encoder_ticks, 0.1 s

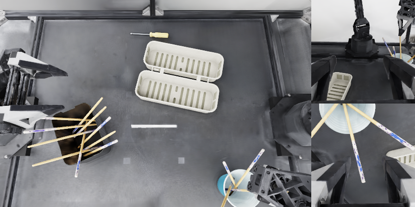R joints 41 -14 18 -12 86 -27, -155 -221 238, 15 11 -98, 35 92 16, 37. L joints 0 -54 66 0 -15 -1, 7 167 334, 2 -100 4, -100 -2 2, 57. Camera -123 -4 691, 28 0 -96, 0 -100 0
2514,1894,2258,1915,3026,1744,37,2051,1434,2803,2053,1876,2034,57

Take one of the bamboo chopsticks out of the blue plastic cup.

2552,2039,2146,1877,3210,1671,36,2051,1434,2803,2053,1876,2034,57
